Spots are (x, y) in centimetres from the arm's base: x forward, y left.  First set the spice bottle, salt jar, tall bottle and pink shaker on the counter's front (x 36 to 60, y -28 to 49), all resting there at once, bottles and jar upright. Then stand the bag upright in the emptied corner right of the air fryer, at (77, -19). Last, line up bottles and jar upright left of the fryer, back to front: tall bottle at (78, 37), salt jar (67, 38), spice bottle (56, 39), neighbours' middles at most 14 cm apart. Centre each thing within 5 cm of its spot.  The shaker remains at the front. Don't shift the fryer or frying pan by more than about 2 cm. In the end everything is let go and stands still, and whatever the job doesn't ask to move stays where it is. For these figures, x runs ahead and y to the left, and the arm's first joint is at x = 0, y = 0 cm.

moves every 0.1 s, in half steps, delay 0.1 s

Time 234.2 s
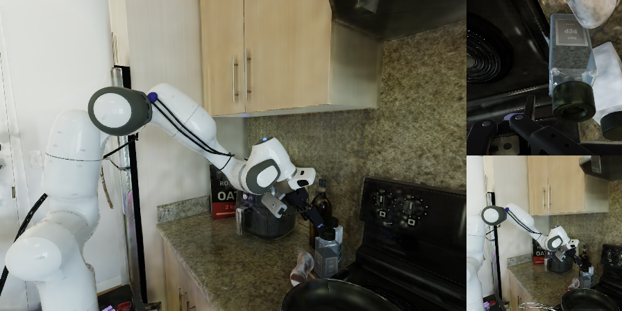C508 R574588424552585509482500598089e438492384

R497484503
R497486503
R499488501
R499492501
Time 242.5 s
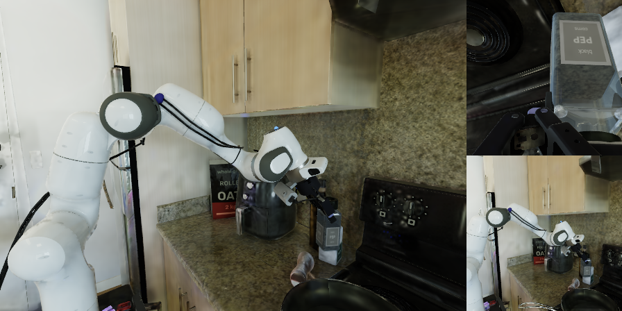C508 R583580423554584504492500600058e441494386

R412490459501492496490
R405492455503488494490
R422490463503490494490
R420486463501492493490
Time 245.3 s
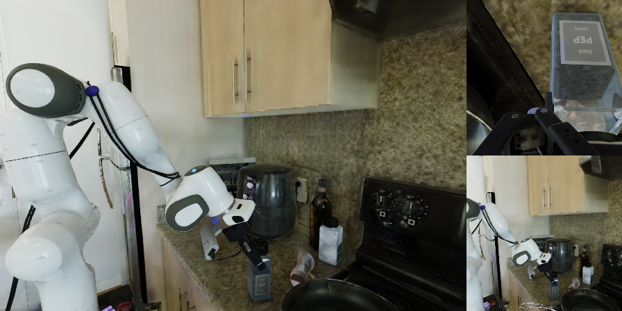C508 R524607404550586512477500597058e409483377

R516506501503502491490
R516500501503502491490
R511500500503502494490
R510500501503502494490
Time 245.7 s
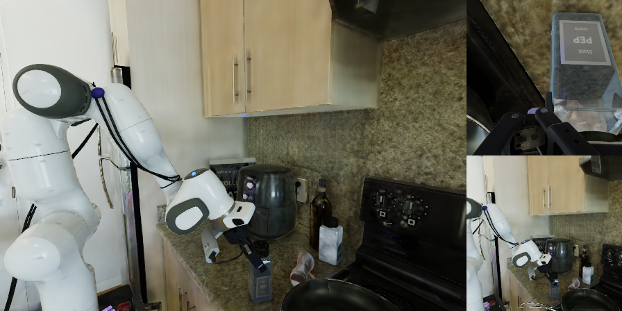C508 R524608404551585512477500597058e411483377

R510500501503502494490
R510500501503502494490
R510500501503502494490
R508500500
R506500500
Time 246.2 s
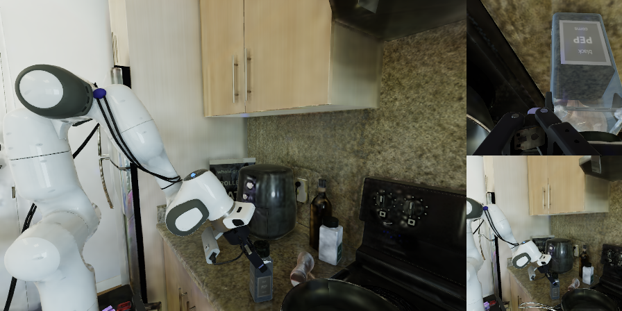C508 R525608404553584512477500597058e412483377

hold
hold
R499498501500500500531
R499498501500500500531
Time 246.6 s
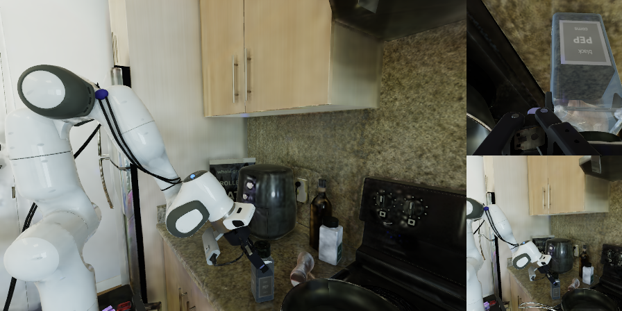C508 R526608404554583512478500598058e413483378

R497498500500500500531
R497498500500500500522
R481472496499500501512
R466446493
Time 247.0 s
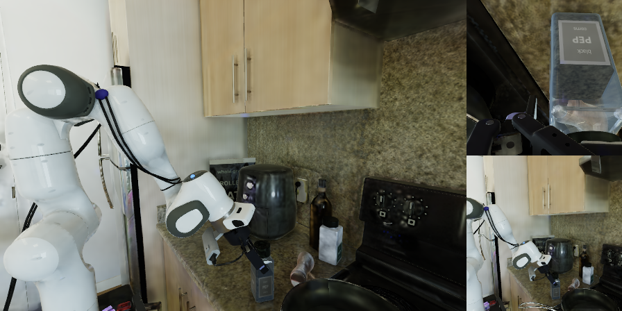C508 R526608404554583513478499598088e412483377

R459422489499496504500
R453406489496494507500
R469408495495486514500
R486418500492480520500
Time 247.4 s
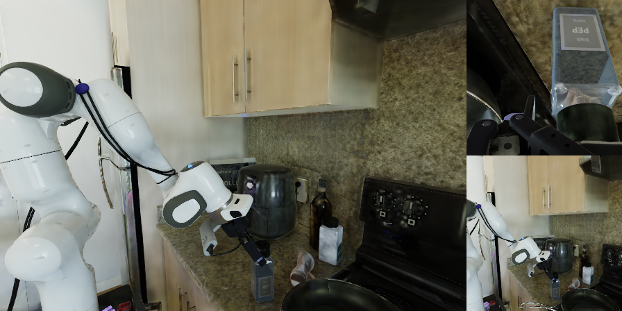C508 R524600403553584512478500597089e403482375

R517434511488472527500
R546448521484466532500
R566470540481460532500
R581488554481456532500
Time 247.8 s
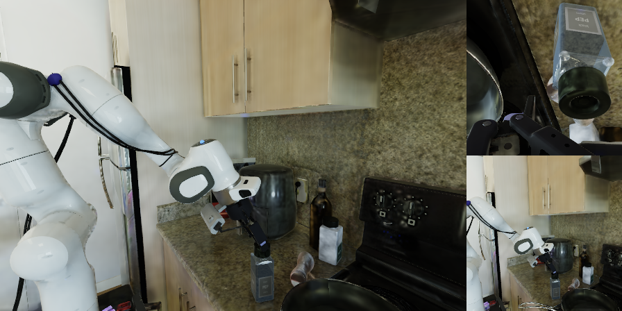C508 R525590403542590511466504594089e397482371

R588508567480454530500
R593522571478452529500
R572520557485464522500
R572518554485464522500
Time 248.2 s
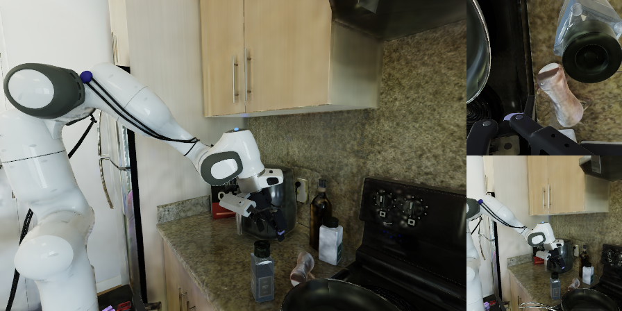C508 R536590409530595507447510584089e411483376

R571512553482462522500
R554504545486470517500
R557502548485470516500
R551502545483470515500
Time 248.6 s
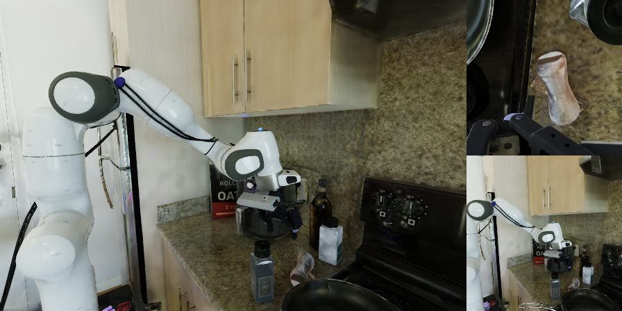C508 R545592415522597503435512575089e424486382

R549502544482470513500
R539500537486476512500
R535500533488478510500
R528498529487480507500
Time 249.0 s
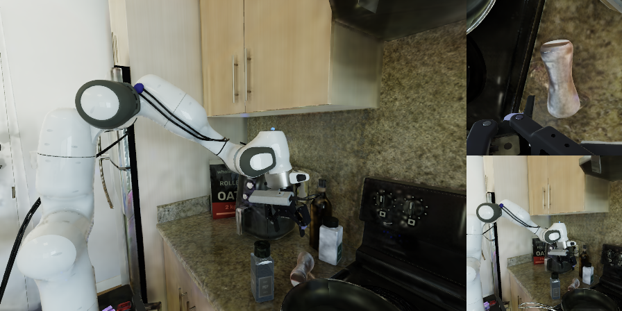C508 R551593419518598498426515566089e431489386

R525496526487480507500
R519494526489482506500
R516494526490484507500
R515494525490484507500
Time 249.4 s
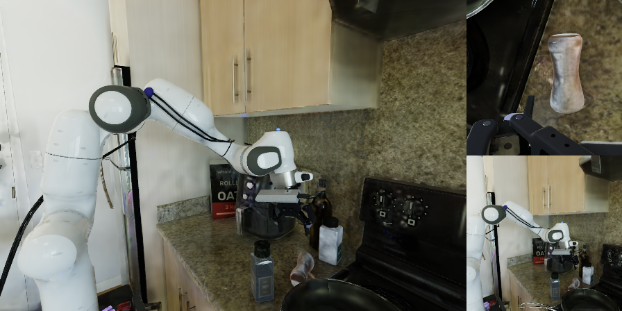C508 R555594421518598495422517560089e436492388

R515494525490484507500
R513494524492486506500
R508494521495490506500
R502494518496492507500
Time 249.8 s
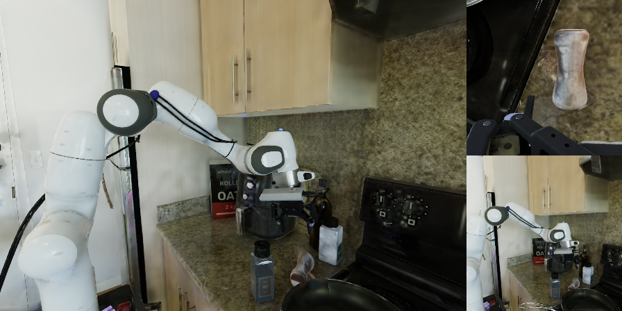C508 R558594422518598492419519556089e438493390

R498492514496492507500
R495490514497494506500
R495490514497494506500
R495490514497494506500
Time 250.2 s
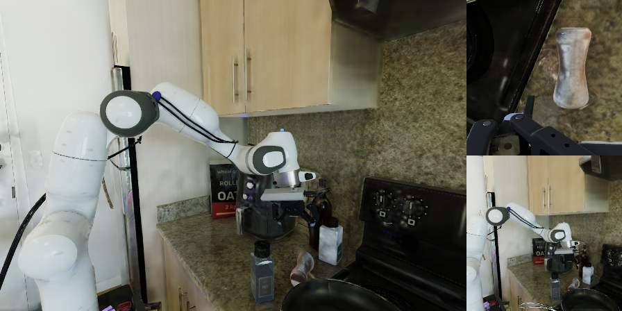C508 R558595422517598491419519555089e439494390

R496492513499494504500
R499496510
R499500504
hold
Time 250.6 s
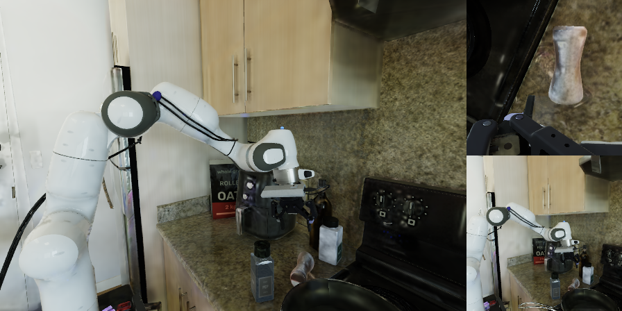C508 R558593424516598491417518552089e439494391

hold
hold
hold
hold
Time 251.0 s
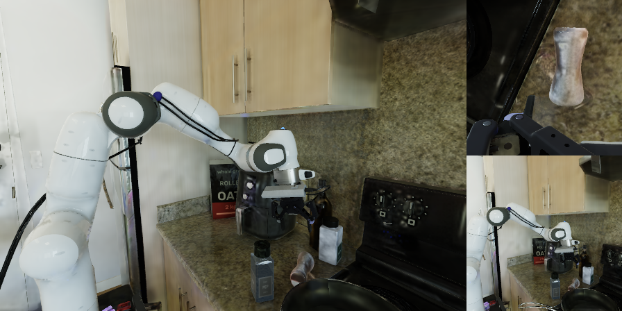C508 R558594424515598490417518552089e440494391

hold
hold
hold
hold
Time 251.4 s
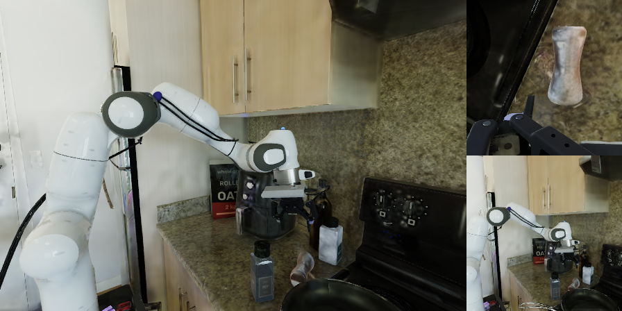C508 R558594424515598491417518552089e440494391

hold
R506528497500500500492
R510558495500500500492
R513570495500500500494
R518588495
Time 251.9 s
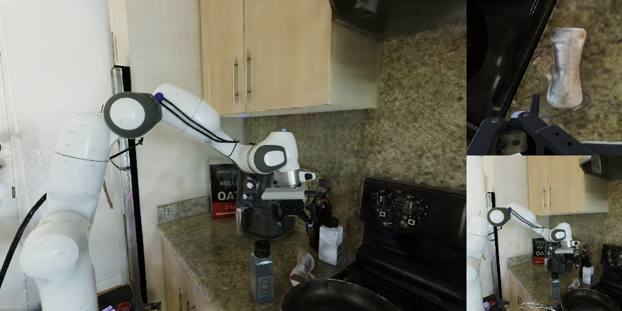C508 R558597424514599491417517553080e441495392

R521596492
R520586494501498496500
R520584491
R518578492
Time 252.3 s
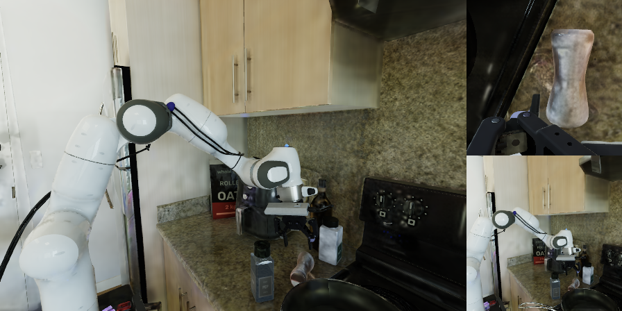C508 R560609423513599490416517552080e446499394

R518570492
R514558494
R513550495
R511540497
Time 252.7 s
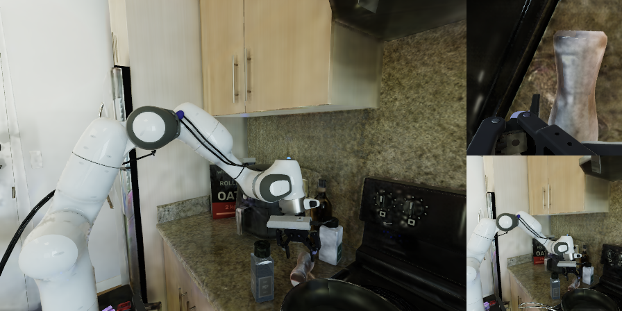C508 R561619422513599489416517552080e450503396

R511534497
R510530498
R510528498
R510526498
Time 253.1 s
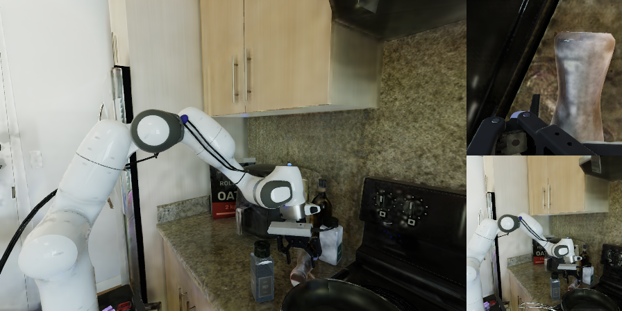C508 R562624422514599489416517552080e452505396

R510526498
R511524500
R510520501
R510514501
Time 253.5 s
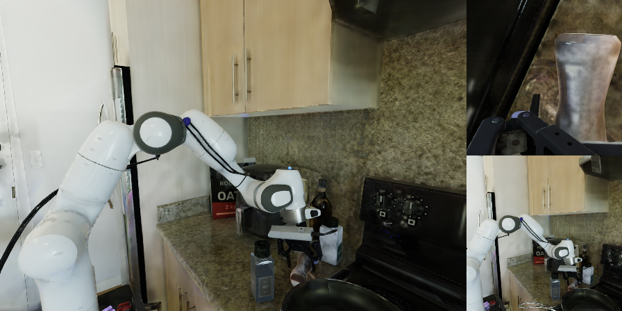C508 R562627421514598489416517552080e453506397

R510508501
R510506501
R509504503
R506506503
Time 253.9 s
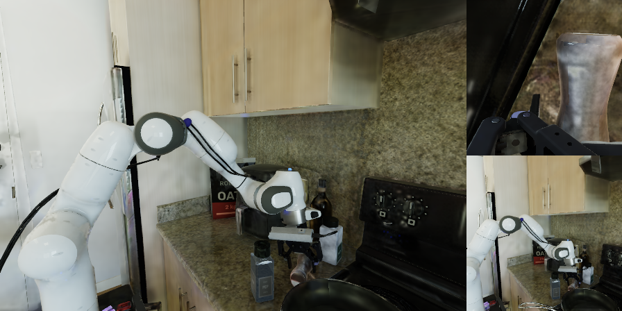C508 R563627421514598490416518552080e454506397

R503506503
R500504503
hold
hold
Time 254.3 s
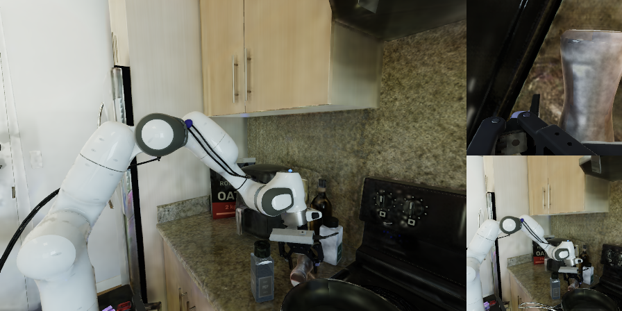C508 R564628421515598491416518552080e454507396

hold
hold
hold
R497498497
R497498497
R497498497
hold
R497498497
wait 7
R499498499500498500460
R499498499500500500460
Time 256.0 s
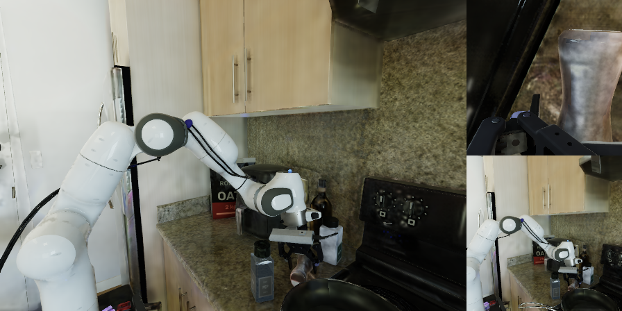C508 R563628421515598491416518552079e454506396

R500500500500500500460
R500502500500500500460
R500502500500500500460
R500500500500500500460
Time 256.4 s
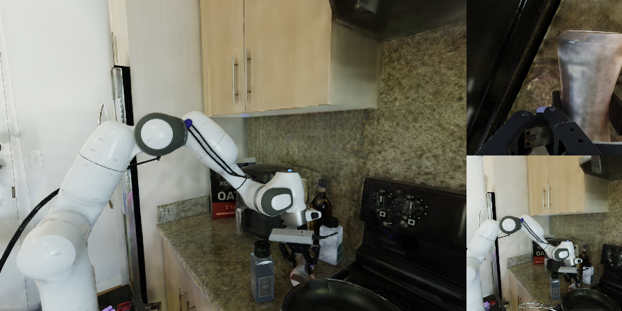C508 R563628421515598491416518552047e454506396

R500500500500500500460
R500500500500500500460
hold
R500498500
R500490500
R500482500
R497464503
R494446503
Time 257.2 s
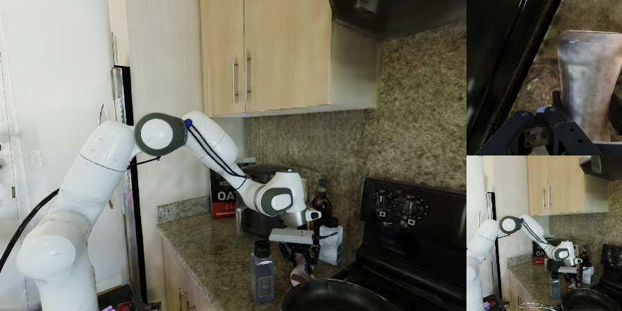C508 R563628421515598491416518552046e454506396

R479438511
R461440518500502503490
R434456529499504504490
R415472538499508504490
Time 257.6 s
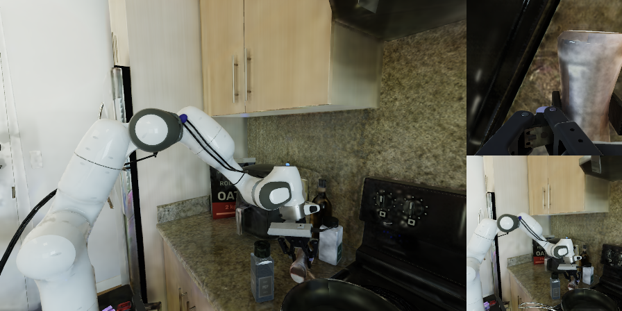C508 R562622423517598492416518551046e451503395

R418484538497508503490
R412490538497510503490
R412490538499510501490
R411490539500510500490
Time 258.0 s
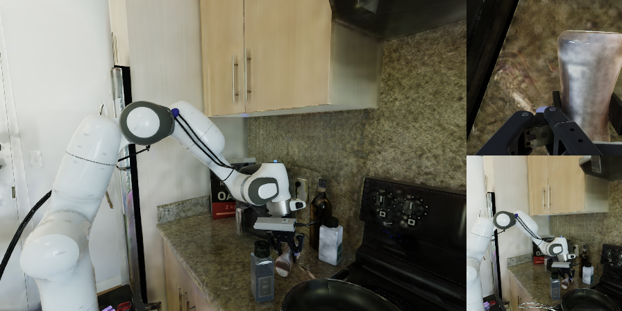C508 R550622428515599491417517553046e445499395

R409486541500510497490
R408482540500510497490
R406478538500510497490
R433478527503508497490
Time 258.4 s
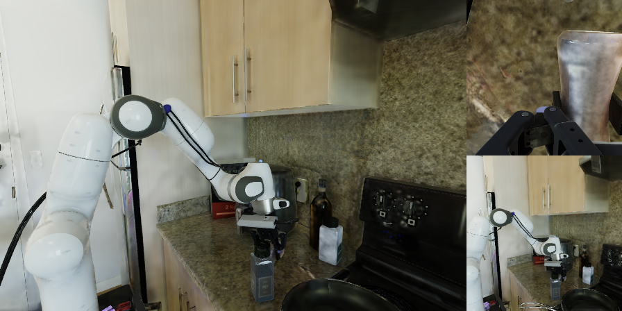C508 R537622435513599490418517555046e439495395

R433478525503510497490
R431480523501510496490
R419482528501510496490
R438482525501508496490
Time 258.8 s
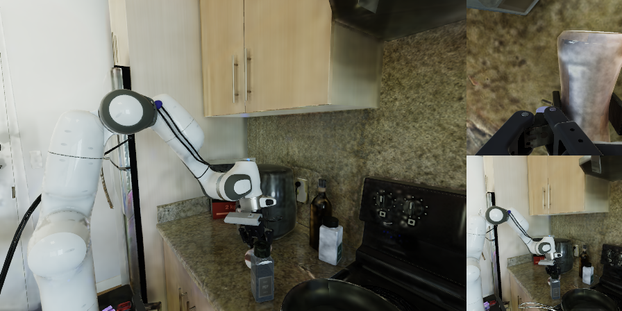C508 R526622438513599489420517558046e433492394

R434482526503508497490
R431482526503510497490
R420484529501510496490
R440484523501508496490
